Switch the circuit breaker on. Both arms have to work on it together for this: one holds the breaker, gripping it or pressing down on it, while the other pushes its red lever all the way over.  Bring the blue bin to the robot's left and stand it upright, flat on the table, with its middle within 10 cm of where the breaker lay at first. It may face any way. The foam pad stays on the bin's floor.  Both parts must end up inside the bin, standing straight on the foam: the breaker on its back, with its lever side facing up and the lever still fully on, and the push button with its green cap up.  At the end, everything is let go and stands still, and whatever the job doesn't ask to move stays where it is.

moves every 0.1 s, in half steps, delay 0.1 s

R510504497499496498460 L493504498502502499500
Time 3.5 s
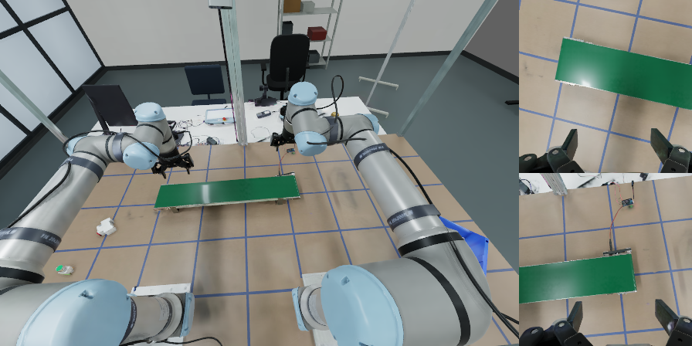C550 R531648398498595530600502500088 L416664376491599506595507530088

R521506494498492497460 L486506498502504499500
R551516484495480491460 L464516493504510495500
R577522476495470486490 L446524489504516492500
R617534462490452480464 L418538482509524488500
R650544452487440477481 L394548478511530484500
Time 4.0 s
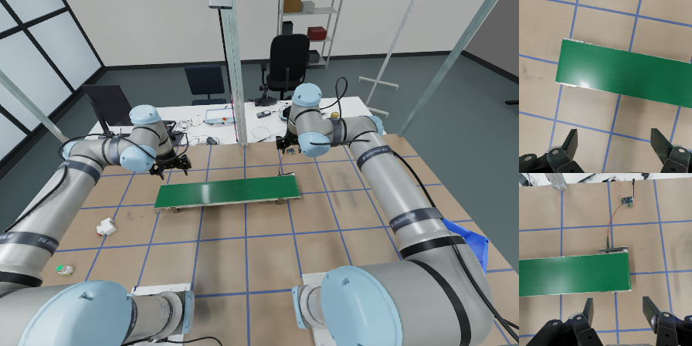C550 R538650396500596528600498509049 L411666375493600507597505526088

R677552444485428474495 L370560472514538482500
R695558438481420472500 L351568468517542479500
R702560434479416473500 L339572465521546478500
R707562431479414473500 L333576465524548479500
R710564431478412474500 L331576464525548480500
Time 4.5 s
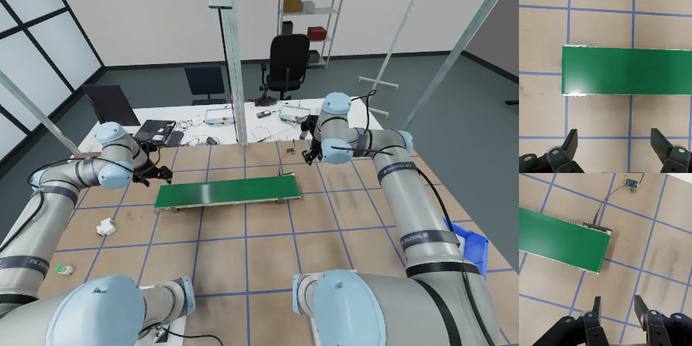C550 R565658388504598520587487547044 L390675371506599515600493505088

R711564430476412476500 L329578463525548480500
R711564430474412477500 L329578463528548481500
R713564429474412480500 L327578462529548482500
R713564429472412481500 L327578462532548483500
R713564429472410484500 L327578462532546483500
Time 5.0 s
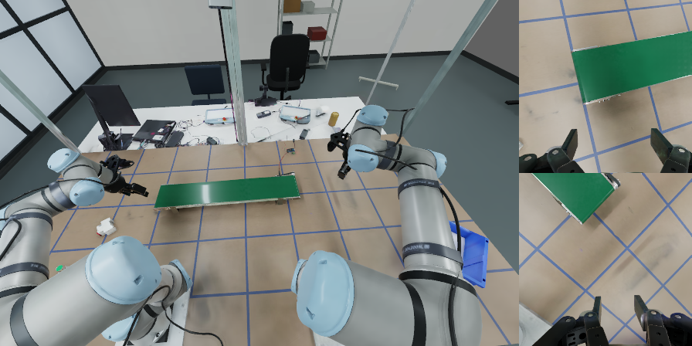C550 R597668378509599510556486582044 L365687365521595525596484478088

R713562429471410485500 L328578461533546484500
R714564430470410488500 L328578461535544486500
R714564430469410489500 L327578459535544486500
R714564430467412490500 L324576462537544486500
R714564430467412493500 L327578462539542488500
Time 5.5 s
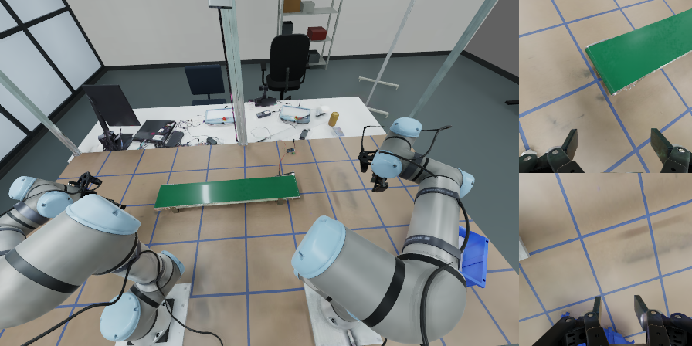C550 R629678368514599501511498599044 L339699360536587533587482454088

R714564430467412493500 L327580462539542488500
R711566430466412496500 L332586463540538489500
R711566430465412497500 L336592465540538489500
R708570432464414500500 L349598468537534492500
R707570434466416501500 L360600469535530493500
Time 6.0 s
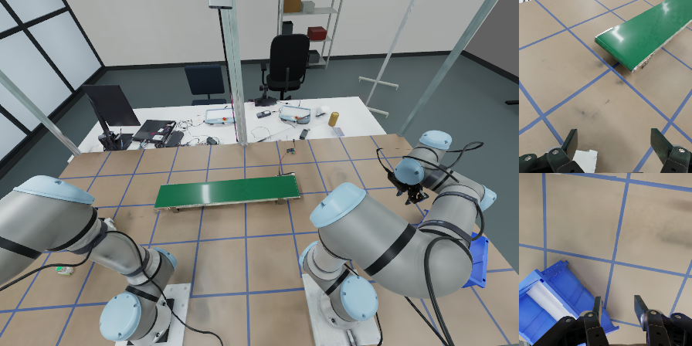C550 R661688358519598491466515593044 L314712355549577541574489434088

R690570439467424503500 L378596473531526494500
R674568444470430503500 L395592475526522495500
R647562452474442502500 L414580481522518496500
R623554460477450503500 L429570484519514498500
R594542471482464503500 L449554489514510499500
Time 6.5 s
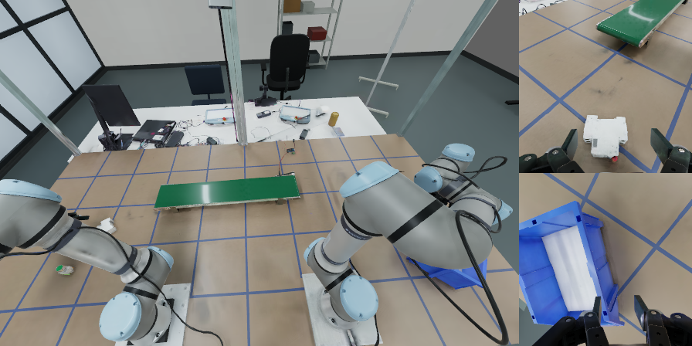C550 R687698349522596483435528571044 L297725351556569545565497424088

R570530479487474503500 L463540491512506499500
R545520486491484502500 L476526496507504499500
R527510492496490501500 L485516497
R515506496 L492508499
R509502498 L494504499
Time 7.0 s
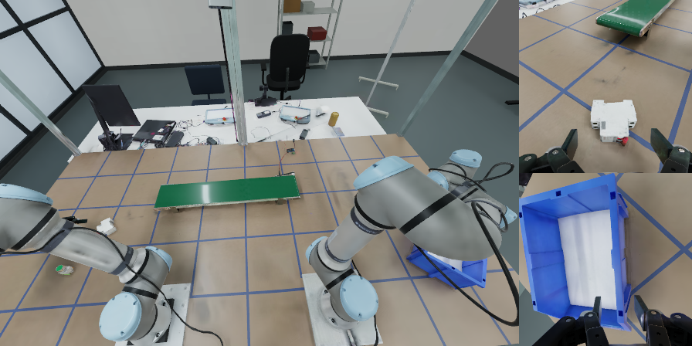C550 R695702347523595480428530562044 L293730350558567546563500422088

R506500498
R504500499
hold
hold
hold
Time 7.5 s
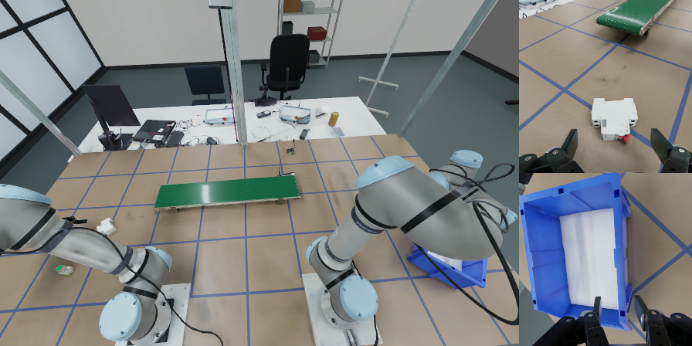C550 R696702347523595480427531561044 L292730350558567547563500422088

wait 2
R494506495 L507504502
R489514489 L512510506
R479534476500498500500 L524526512
R470550468 L536538517
R474558467 L540544522
R481562469 L544548524
R492564473 L542548525
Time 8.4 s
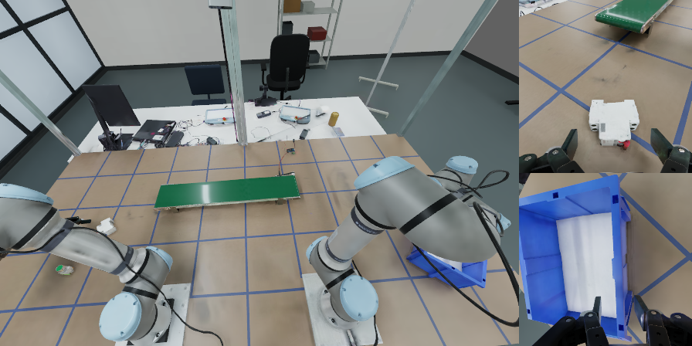C550 R693708343523595480427531561044 L296735352558567547563500422088

R501566479 L542546528
R507568482 L539544528
R511570484 L539544528
R510560487 L534536524
R509552488 L529530521
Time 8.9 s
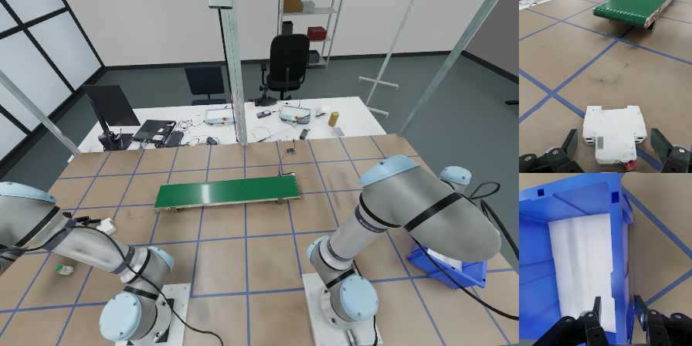C550 R694717340524595480427531561044 L302741356558567547563500422088

R504536492500498500460 L521522514
R502522496500498500460 L515514509
R500512497500498500460 L509508505499502498460
R499506498 L505504504499502498460
R497502500500500500465 L504502502499500498460
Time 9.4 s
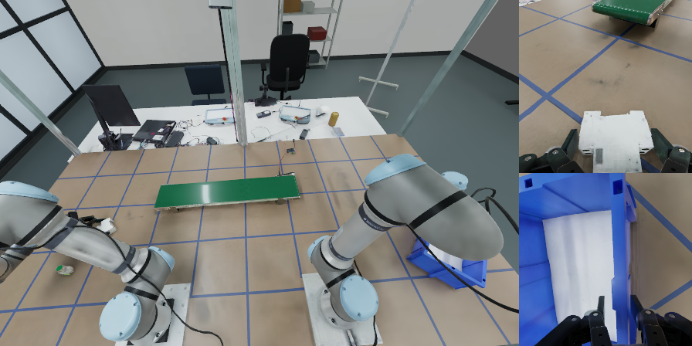C550 R695721339524595481426531560020 L304744358558567547562500422088

R497500500500500500481
R497498500500500500483 L500500500500500500460
R497498500500500500483 L499500498500500500460
R497488500500500500483 L499492498500500500460
R497478500 L499486498500500500460
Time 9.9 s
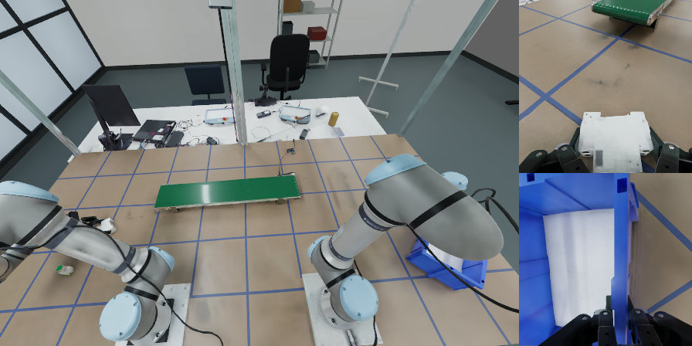C550 R694721339524595481426531560017 L304744358558567546562500422077

R497448500 L500466500
R500420500 L497446500
R501392502 L497426500
R503374500 L498414501
R503376500 L498416501
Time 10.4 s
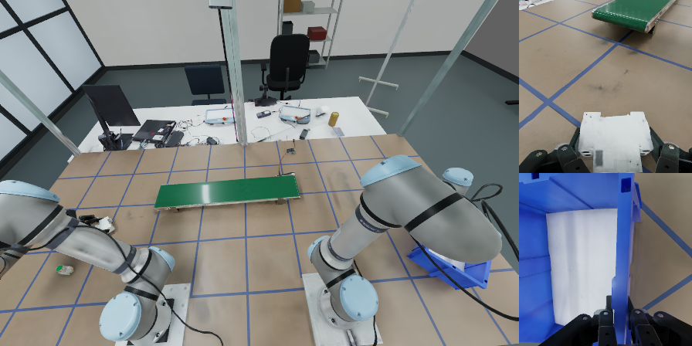C550 R694712339524595480426531560017 L305737358559567546562499422077

R503382500 L498420501
R500406500 L500436500
R500426500 L500450500
R500452500 L499468498
R500468500 L497480500
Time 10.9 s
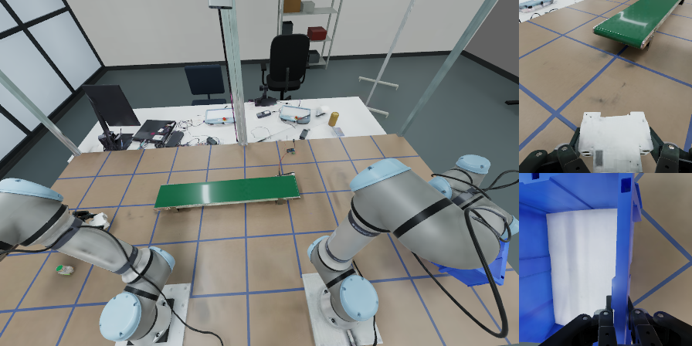C550 R694698339524595480426531560017 L305728358559567546562499422077

R501480502 L497488500
R501488502 L497492500
R501492502 L497494500
R501492502 L497494500
R500494500 L497496500
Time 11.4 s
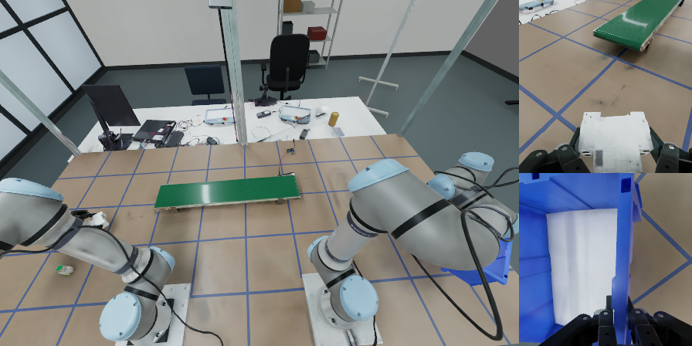C550 R694696339524595480426531560017 L305727358559567546562499422077

R500496500
hold
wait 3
R488500501498498501490 L504498499
R478500502500494503490 L507496499499498498490
R445500504500486503490 L517490499494494495490
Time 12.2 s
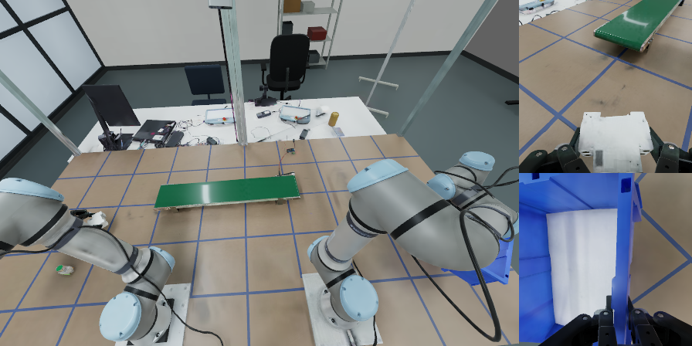C550 R694695339524595481426531560017 L304726358558567546562500422077

R415500508501478502490 L524484499488490491490
R370498512501466502490 L539474498482486486490
R335496516500458500490 L549466498476482486490
R305494517500450500490 L563456497470476480490
R285494517500446500490 L573448496464472477490
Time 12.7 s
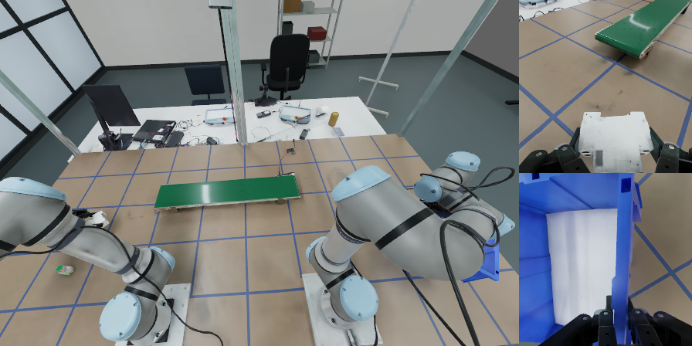C550 R677694341526595485418530548017 L309722357559568545567490427077

R276496514500442500490 L586440494458466475490
R270498514500440500490 L596432494452462471490
R267500509500440500490 L604428493450458471490
R267502506500438500490 L606424494446456469490
R266504502500438500490 L609426494446456469490
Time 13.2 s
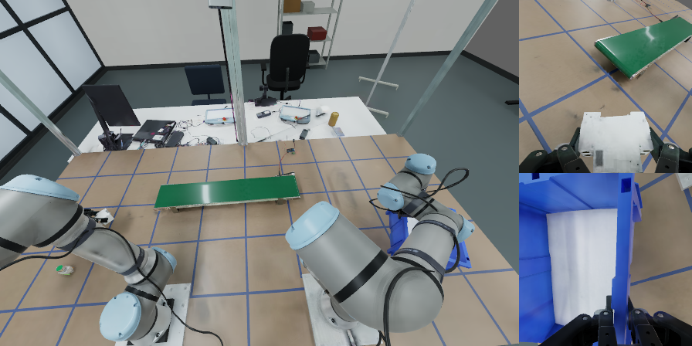C550 R643693344530595494407531522017 L322712357560569540576465445077

R266504499500436500490 L611426493444454470490
R265506494500434500490 L612430491444454470490
R266506492498434501490 L612432491442454471490
R266504489498432501490 L614434493444454473490
R267504486498432501490 L614438493444454473490
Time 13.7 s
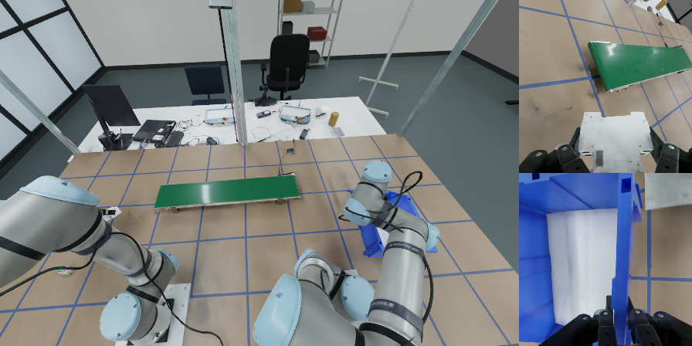C550 R608693344530595504405531490017 L338701356562571534579442478077

R268504482500432500490 L614440493442452474490
R268504478500430500490 L612444491442452474490
R268504475500430500490 L612448491440452475490
R267502473499428498490 L612450491442452477490
R268502472499426498490 L612454491440452478490
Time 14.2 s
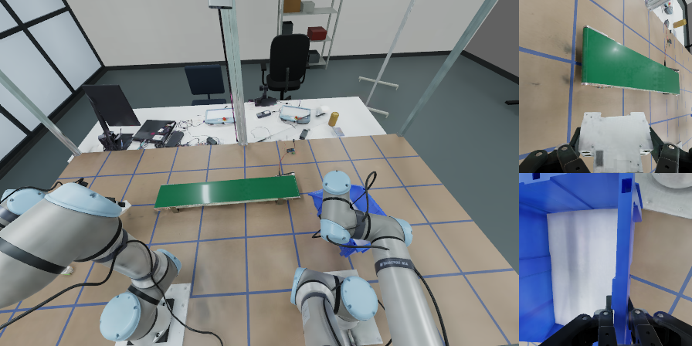C550 R573694342527595515415531457017 L354692355563572529571431516077

R268502472499426498490 L612456491440452478490
R267502470500424500490 L612460491441452480490
R266504469500424500490 L612462491440450481490
R265508467500422500490 L612466491440450481490
R266510466500422500490 L612468491441450483490
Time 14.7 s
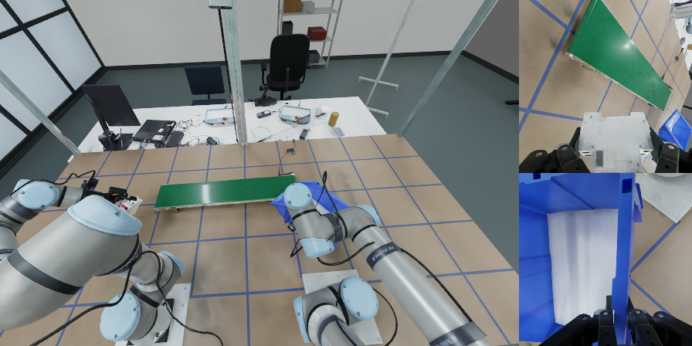C550 R538694338519595524438531427017 L370686354564573523555435553077

R266516466500420500490 L612472491439450484490
R265518464500420500490 L612476491439450484490
R267526463500420500490 L612480491441450485490
R267532463500418500490 L612482491439450487490
R275536464500422500490 L609486491442452487490
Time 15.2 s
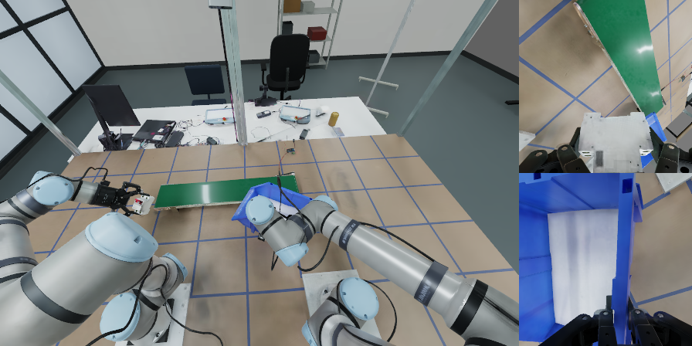C550 R503696334508595530473531409017 L387682352565574517532453582077

R283540465500424500490 L608488492443454488490
R313546471502434499490 L601490493446456489490
R338552474502442499490 L594490493450458491490
R383570479502458499490 L585492492454462493490
R419588487500472500490 L576494494457466493490
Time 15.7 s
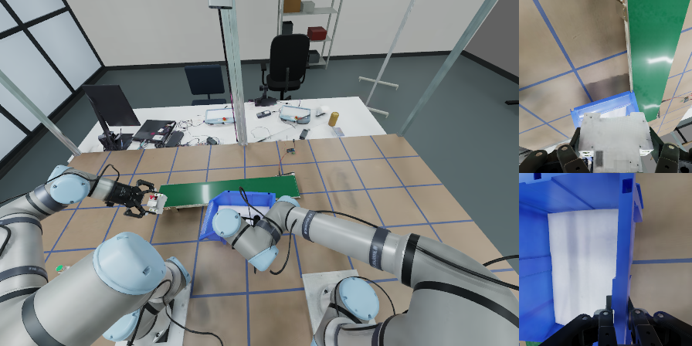C550 R475702329497595531506531405017 L401680351566574511509477597077

R453590491500484500490 L566494494464470495490
R475586494500492500490 L559496495468474494490
R489578496 L549496495474478495490
R496568498 L542498495478482497490
R499556498 L532498498483486498490
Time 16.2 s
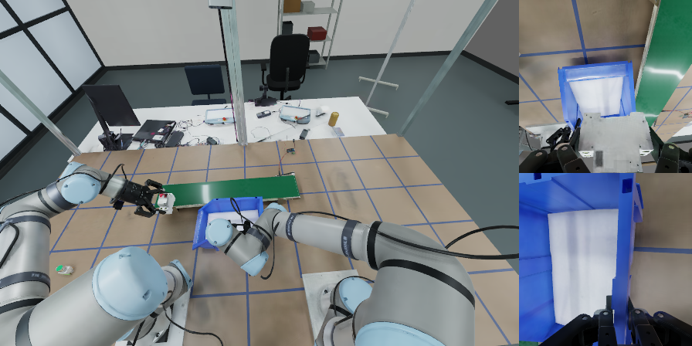C550 R469714328495595531512531406017 L410679351567574508495494600077

R502548499 L524500499487490500490
R502534499 L517500499492494499490
R502524499 L510502500
R502514499 L507502499
R502510499 L504502499
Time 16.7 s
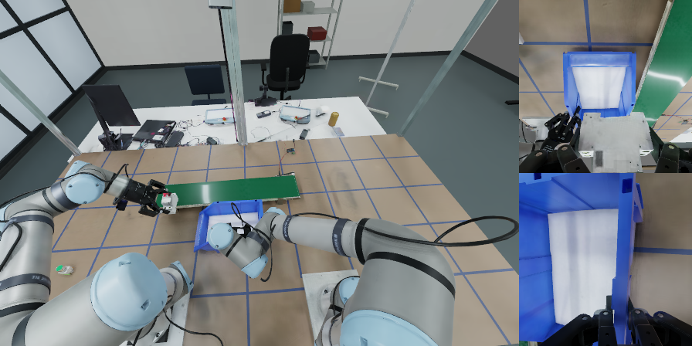C550 R469719328495595531512532406017 L413678351566574506491500600077

R502508499
R502506499
R502506499
R502504499
hold
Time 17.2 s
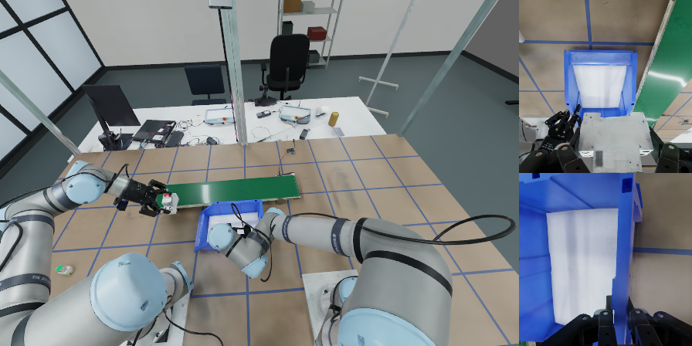C550 R469720328495595531512531406017 L413679350567574506491500600077

hold
hold
R500498500500500500528 L506500501
R500498500500500500528 L510502500
R500498500500500500528 L528504501
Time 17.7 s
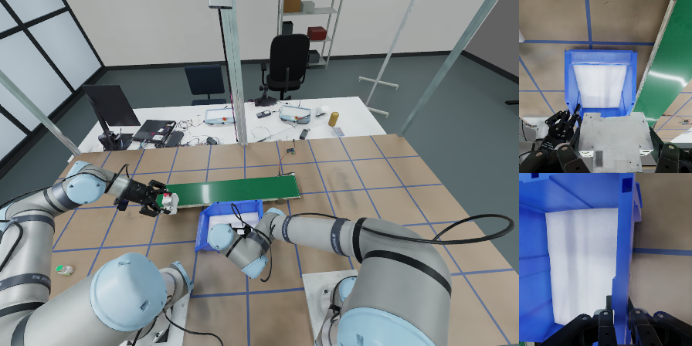C550 R469721328495595531513531406017 L414679350567574506491500600077

R500496500500500500528 L543508500
R499486496500500500525 L567512501
R499474493500500500509 L587516501
R501440482 L611520500
R504410472 L631522500
